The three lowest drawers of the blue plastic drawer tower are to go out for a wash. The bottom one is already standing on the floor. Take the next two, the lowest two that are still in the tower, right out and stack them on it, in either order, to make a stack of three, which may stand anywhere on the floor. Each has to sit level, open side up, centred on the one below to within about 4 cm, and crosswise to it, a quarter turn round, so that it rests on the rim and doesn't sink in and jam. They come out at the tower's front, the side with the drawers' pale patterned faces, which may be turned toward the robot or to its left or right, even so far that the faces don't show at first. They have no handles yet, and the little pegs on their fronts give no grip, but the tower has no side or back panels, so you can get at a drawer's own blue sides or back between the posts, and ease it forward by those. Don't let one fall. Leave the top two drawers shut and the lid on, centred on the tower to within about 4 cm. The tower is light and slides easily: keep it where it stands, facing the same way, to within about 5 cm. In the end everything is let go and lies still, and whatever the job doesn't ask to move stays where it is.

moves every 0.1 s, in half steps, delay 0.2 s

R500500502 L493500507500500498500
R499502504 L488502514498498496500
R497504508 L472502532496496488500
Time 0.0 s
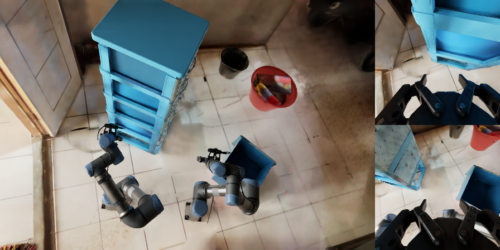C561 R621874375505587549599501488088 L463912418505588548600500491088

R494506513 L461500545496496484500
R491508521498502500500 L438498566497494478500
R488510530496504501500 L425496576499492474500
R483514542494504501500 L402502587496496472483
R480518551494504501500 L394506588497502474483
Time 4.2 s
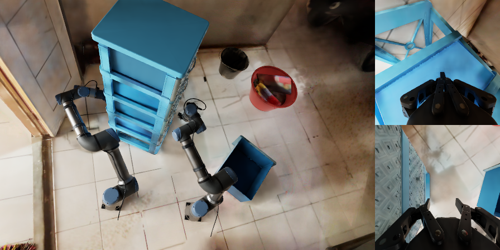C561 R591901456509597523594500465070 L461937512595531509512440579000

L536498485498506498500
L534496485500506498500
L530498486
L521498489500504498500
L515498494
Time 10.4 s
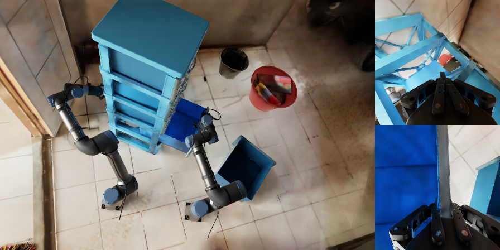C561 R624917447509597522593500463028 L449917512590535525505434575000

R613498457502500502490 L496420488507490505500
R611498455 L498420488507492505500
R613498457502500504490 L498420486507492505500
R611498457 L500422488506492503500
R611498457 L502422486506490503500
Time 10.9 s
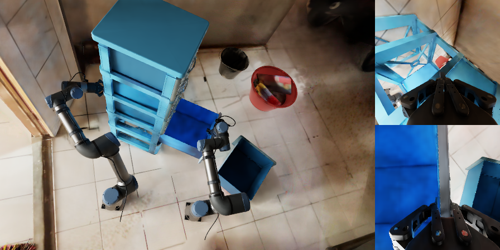C561 R650917437508597523593501463028 L448899509587537533502431572000

R611498455 L502430488506492503500
R615498455 L502436488505492505500
R621498450 L501450492504494503500
R628498445 L501456492504494503500
R631498437500504502490 L501472494
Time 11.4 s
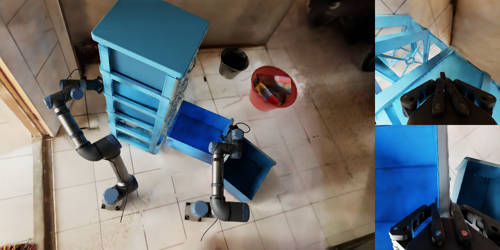C561 R676917427507597523593502463028 L449884507583538540500428570000

R631498435 L501480496
R630498433500508502490 L502490498
R630498431502506500490 L500494500
R628498427502510500490
R625498425502508500490
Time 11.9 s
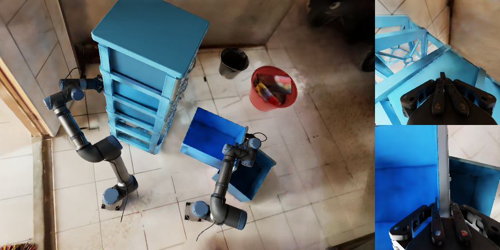C561 R705917412507597522592502460028 L449879505582539542499427568000

R625498423500510500490
R625498421500510500490
R625500419500512500490
R623500420500512500490
R625500419500510500490
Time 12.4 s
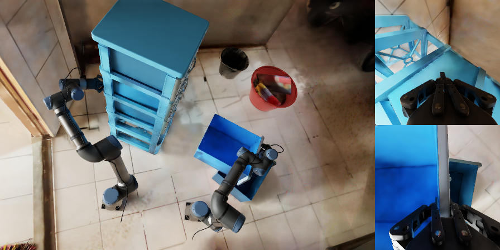C561 R733917394509597522588502453028 L449879506582538542499427568000

R623498420500510500490
R623498420502510500490
R619500422502512500490
R608500432500510500490
R597500439500508500490
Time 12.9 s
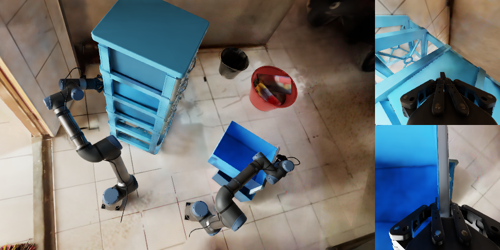C561 R761917375511597521584502446028 L449879506582538542499427568000

R577500454
R566500461500504500490
R543498476
R532498482
R513500494
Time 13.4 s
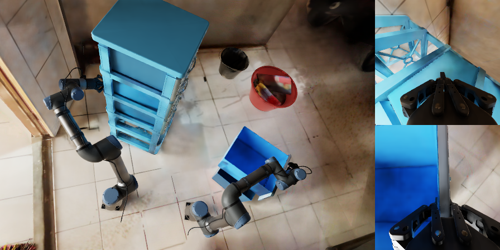C561 R780918363512597521581502442028 L449879506582538542499427568000

R506500499
hold
hold
R501504504502502500490
R501508504
R501522506
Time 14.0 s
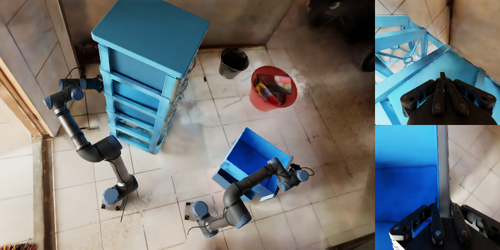C561 R783918362512597520581502441028 L449879506582538542499427568000

R501528506502502502490
R501538508
R499538510
R501536506
R501528506
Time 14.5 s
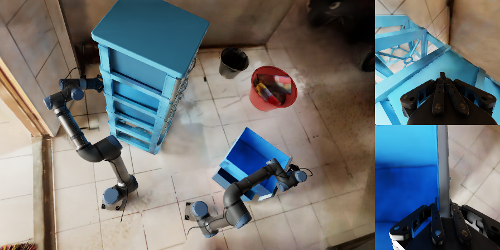C561 R783923363512597522580504440028 L449879506582538542499427568000

R500518502
R500516502
R500510502
R500506502
R500506500
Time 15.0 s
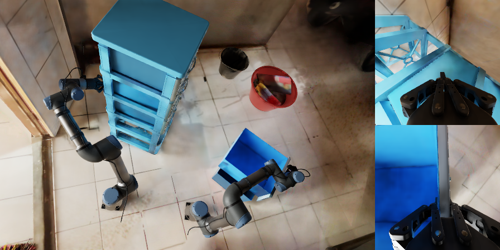C561 R783929363512597522580504440028 L449879506582538542499427568000

R500504500
R498504500
R498504500
R498504500
R498504500
R498504500
R498504500
R498504500500500502540
R498504500500500502540
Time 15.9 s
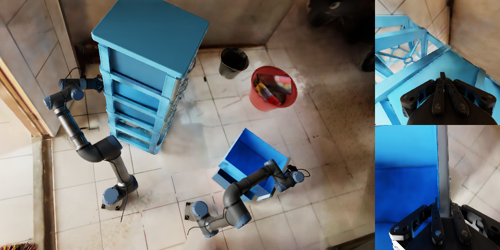C561 R783929363512597522580504440028 L449879506582538542499427568000

R498502500500500502540
R502502500500500500532
R500496498500500500519 L504500498
R500490498500500500506 L508500497500500498500
R497472492 L517500492498502496500
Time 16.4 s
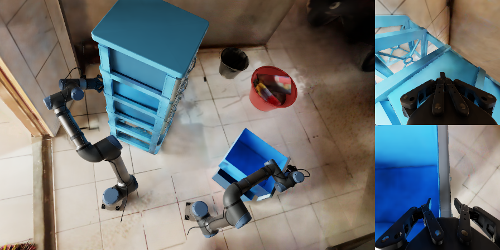C561 R783929363512597522580504440067 L449879506582538542499427568000

R497456490 L527496488497504494500
R494434485 L538496485495506493500
R492422483 L542496484497506492500
R476406489500502498500 L542496484497506492500
R462402499498504496500 L536496485499506494500
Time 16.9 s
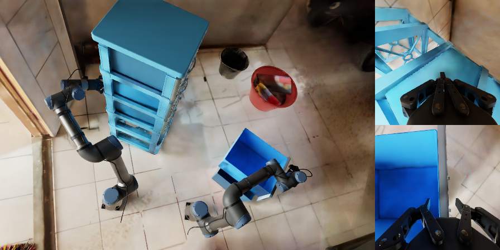C561 R782921362511597522580504440070 L453879504585536539498429570000

R430396523497506494500 L532498486499506494500
R412394540495506495500 L533498488499506494500
R391402558498504496500 L536498485499508494500
R385410563496504497500 L539496487499508494500
R378424570498500496500 L542498484499510494500
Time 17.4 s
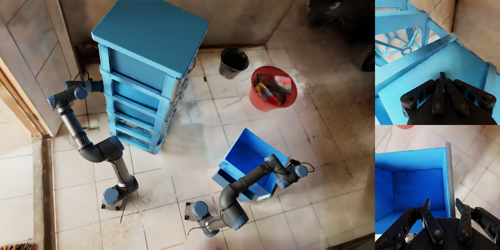C561 R769898365515597520578501437070 L461879501588532535497430571000

R376428572 L544500484499510492500
R372436573502496498500 L548500484501512492500
R372436573502496498500 L548500484503510492500
R370440571504494498500 L548500484503512492500
R370440571504492498500 L548500482503512492500
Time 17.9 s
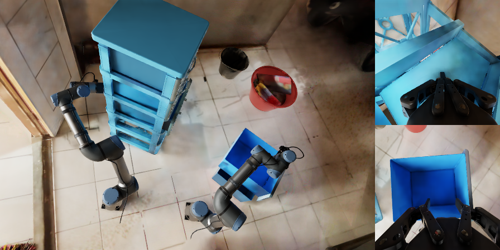C561 R741882381517597519578499437070 L470878497592527528499430572000

R370444571506490497500 L548496482505514493500
R370444571506490497500 L548500482505512493500
R368448569508490497500 L546500484505512493500
R366448570510490497500 L546500484505512493500
R366450568512488496500 L539498487505512495500
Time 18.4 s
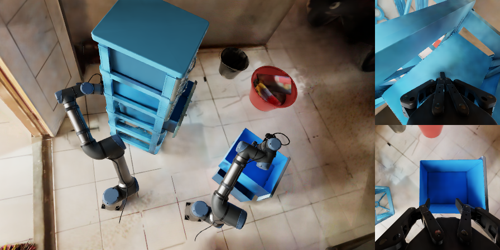C561 R712869397517596524582500443070 L480878493596520520501428569000

R366450568512488496500 L533498488505510495500
R365450564512488496500 L521500491504508498500
R365450564514490496500 L517502494504506498500
R365452564514490498500 L510500497
R363454564516490498500 L506500499
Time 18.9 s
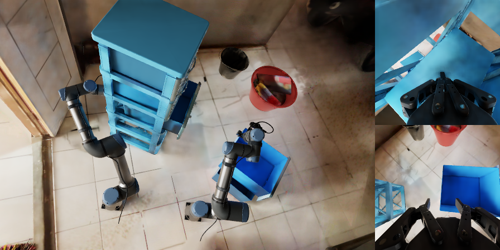C561 R681858412517593534587502450070 L487878491598516514503426567000

R361456562516490498500
R359458563516490498500
R359460561516492498500
R357460561516494498500
R354464557516496496500
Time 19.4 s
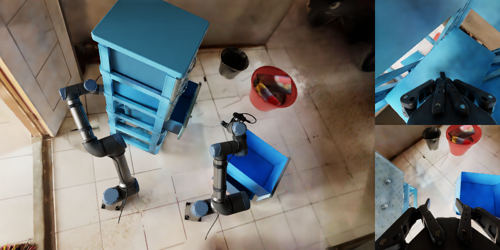C561 R650848426515588546590507458070 L488878491598516513503425566000

R352466557516496496500
R352476555513496494500
R352482555511496493500
R359494550507498489500
R367500545502498488500
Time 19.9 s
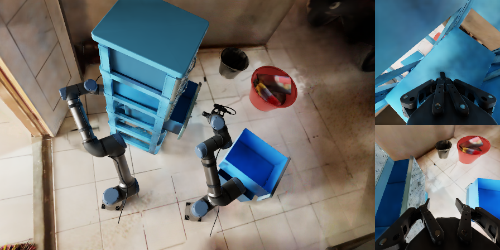C561 R618840439516581557592509462070 L488878491598516513504425566000

R391508534500500488500
R409510528501500490500
R440512520501500492500
R459508513
R483506506
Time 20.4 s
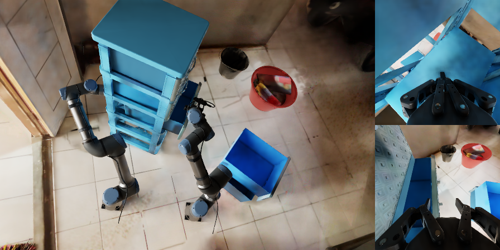C561 R592841447522578559593502463070 L488878491598516513504425566000

R490504503
hold
hold
R499504504 L492500503498496500500
R499508508498500498500 L484500504496494502500
R502518516494498501500 L465500513495488505500
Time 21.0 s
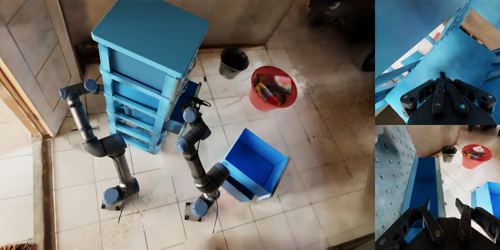C561 R589841448523578559593501463070 L488878491598516513504425566000

R507524521492498501500 L452498516493486509500
R510536531490496503500 L429498525491480511500
R509544537490496503500 L417498529492478513500
R511548541488496504500 L405498532494476515500
R511548541488498504500 L403498533496476517500
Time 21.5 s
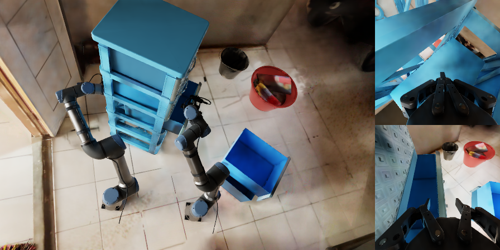C561 R590846452521581555594500465070 L478879495595522522501429570000

R511542537490498503500 L403498533500478518500
R508534531492498503500 L405498532502480518500
R505524522494498501483 L421498528506484517500
R504516516496498501482 L431498525506488515500
R503506506498498500460 L454498516505492509500
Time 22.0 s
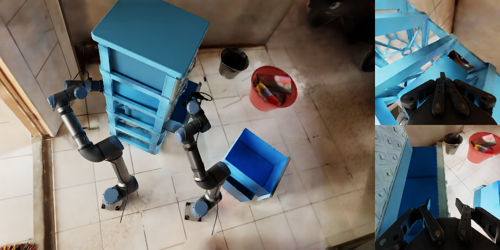C561 R592855460517585550594500467070 L458879502586534537498430571000

R501504504500500500460 L467498510505496505500
R500502500500500500460 L484500504
R500502500500500500467 L492496503
R500502500500500500473 L496498501
R500502500498500500473
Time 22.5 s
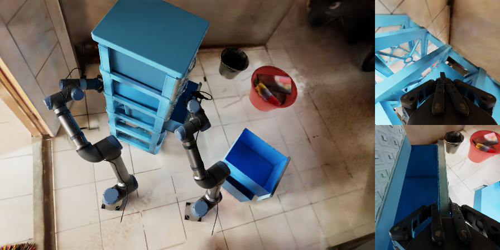C561 R592856461517586549595500467028 L449879505583538542499427568000

R500502500498500500473
hold
hold
hold
hold
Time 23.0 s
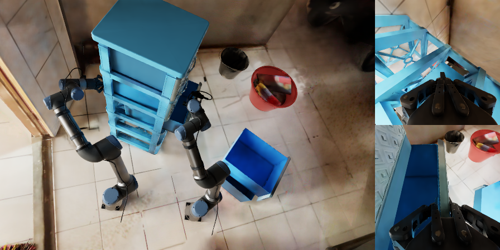C561 R592856461516586549595500467028 L449879506582538542499427568000

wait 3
R506502497
R509502495
R525502489
R536500483
R553500473500502498490
R560500468
R577500460500504500490
R589500456
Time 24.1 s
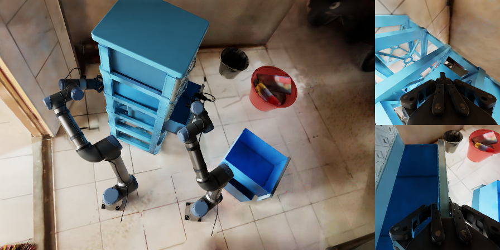C561 R599857458517586548594500467028 L449879505582538542499427568000

R601498453
R607498452
R611496453502502500490
R613496453
R613496455
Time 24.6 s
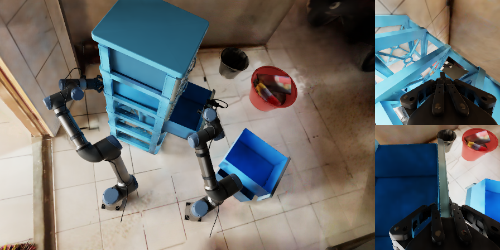C561 R619857449517586548594500466028 L449879505582538542499427568000

R611496455
R611496455502500504490
R611496455
R611496455503500506490
R609496456
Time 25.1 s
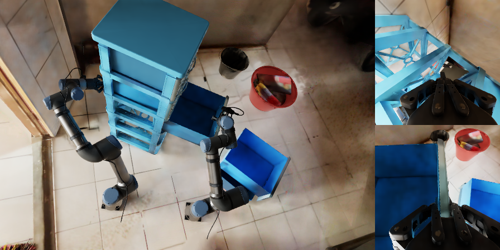C561 R644857439517586548594501465028 L449879505582538542499427568000

R611496455
R609496456
R611496451502504500490
R608496446502506502490
R602496428502516502490
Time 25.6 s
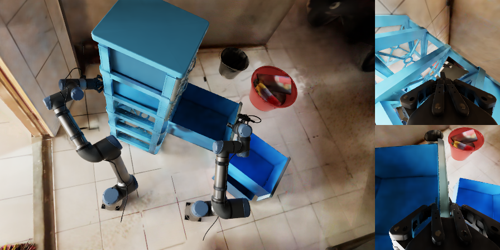C561 R669857429515586548594503465028 L449879505582538542499427568000

R594498415502522500490
R580500399502534500490
R573500394502538500490
R560502387502544500490
R556502386500546500490
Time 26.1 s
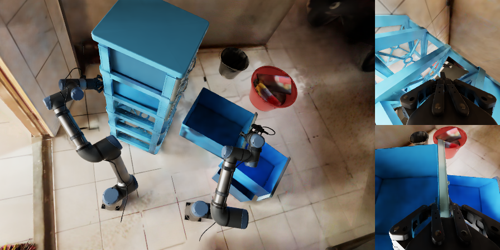C561 R691858412523586546587503451028 L449879505582538542499427568000

R544504385500550500490
R540504388502552500490
R530506391502554500490
R527506396502556500490
R518506403500556500490
